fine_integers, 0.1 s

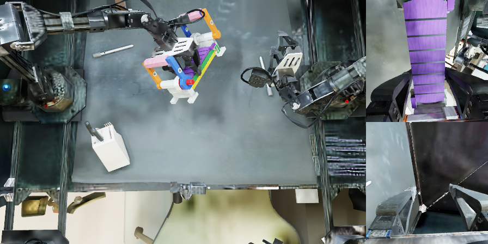R 105 -248 190, 95 16 -26, 27 -7 96, 62. L 23 8 157, -39 -59 -71, -15 -72 68, 54. Camera -291 28 1039, 18 1 -98, -1 -100 -1
10464,-24785,18952,13991,14820,12521,6210,2272,824,15685,23712,-3691,-4156,5358

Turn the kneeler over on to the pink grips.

10464,-24774,18957,13987,14820,12525,6260,2787,918,18885,21580,-4074,-5301,1250
